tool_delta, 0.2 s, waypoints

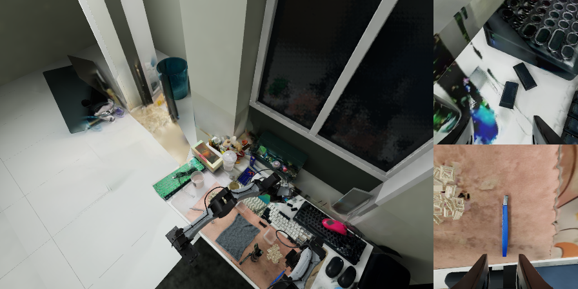R 357 1205 130, -19 97 -14, 63 1 -77, 24. L 405 1235 495, 78 61 -14, -20 3 -98, 44. Camera 1301, 0 81 59, 100 0 0

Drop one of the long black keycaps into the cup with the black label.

R500500489500504500501 L490507517496499500499
